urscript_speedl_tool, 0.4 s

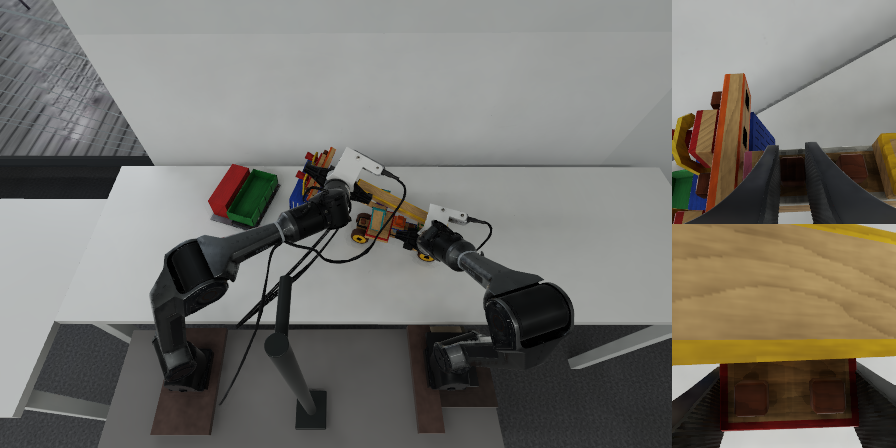R 238 807 459, 15 88 46, 95 -1 -30, 63. L 11 653 560, 7 55 83, 89 33 -30, 13. Camera 889, 0 84 54, 100 0 0

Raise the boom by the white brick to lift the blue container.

speedl(in_tool([0.000, 0.000, 0.000, 0.00, 0.00, 0.00]), a=5) # right
rq_move(195) # right
speedl(in_tool([-0.007, -0.003, 0.004, -0.03, -0.01, -0.02]), a=5) # left
rq_move(255) # left
